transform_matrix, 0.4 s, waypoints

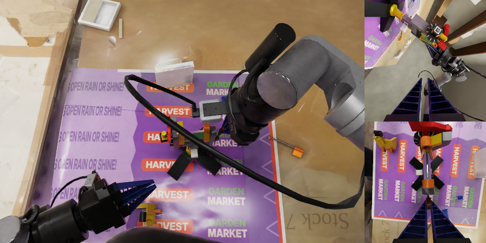R 395 -54 189, -11 32 -94, 95 31 0, 9. L 229 83 212, 65 -76 -6, 49 36 79, 14. Camera 153 -4 862, 34 7 -94, 21 -98 0
right matrix: -0.288 0.952 -0.106 0.395 0.897 0.307 0.319 -0.054 0.336 -0.003 -0.942 0.189; gripper: 0.009
left matrix: 0.583 0.493 0.646 0.229 0.540 0.359 -0.761 0.083 -0.608 0.792 -0.057 0.212; gripper: 0.014

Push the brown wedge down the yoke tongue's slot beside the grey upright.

right matrix: -0.297 0.949 -0.101 0.393 0.897 0.314 0.311 -0.047 0.327 0.002 -0.945 0.176; gripper: 0.000
left matrix: 0.571 0.497 0.654 0.226 0.550 0.359 -0.754 0.081 -0.610 0.790 -0.069 0.207; gripper: 0.015
